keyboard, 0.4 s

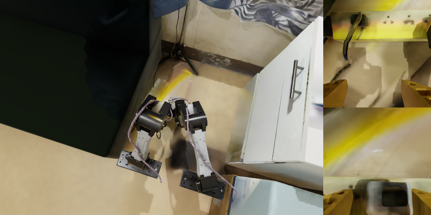R 86 1247 372, -24 77 59, 93 1 37, 60. L -31 1144 240, -10 97 23, 94 2 33, 58. Camera 1321, 1 96 28, 100 -1 0

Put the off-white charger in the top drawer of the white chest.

R> f1 x38 L> x1
